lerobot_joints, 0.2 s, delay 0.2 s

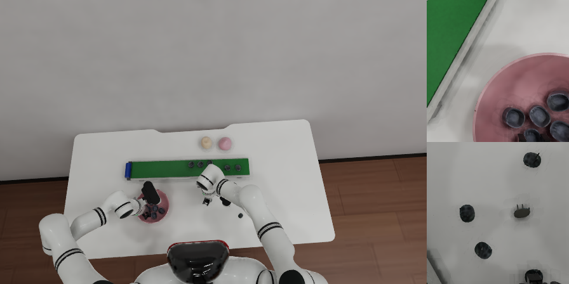R joints 79 120 -154 -28 86 60 169, 342 -35 17, 1 0 -100, -87 50 -1, 1. L joints -41 -79 155 85 -59 -50 5, 313 247 33, 13 -3 -99, -90 -43 -11, 23. Camera 65 -43 1296, 40 -2 -92, -8 -100 -1
{"right_j1.pos": 79.5, "right_j2.pos": 120.0, "right_j3.pos": -154.4, "right_j4.pos": -27.8, "right_j5.pos": 86.1, "right_j6.pos": 60.3, "right_j7.pos": 168.9, "right_grip.pos": 1, "left_j1.pos": -41.5, "left_j2.pos": -78.5, "left_j3.pos": 155.4, "left_j4.pos": 85.2, "left_j5.pos": -59.2, "left_j6.pos": -49.9, "left_j7.pos": 4.8, "left_grip.pos": 38}

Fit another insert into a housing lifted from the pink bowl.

{"right_j1.pos": 79.5, "right_j2.pos": 120.0, "right_j3.pos": -154.4, "right_j4.pos": -28.1, "right_j5.pos": 86.1, "right_j6.pos": 60.3, "right_j7.pos": 169.0, "right_grip.pos": 0, "left_j1.pos": -41.3, "left_j2.pos": -78.4, "left_j3.pos": 155.6, "left_j4.pos": 85.5, "left_j5.pos": -59.2, "left_j6.pos": -49.4, "left_j7.pos": 5.0, "left_grip.pos": 29}
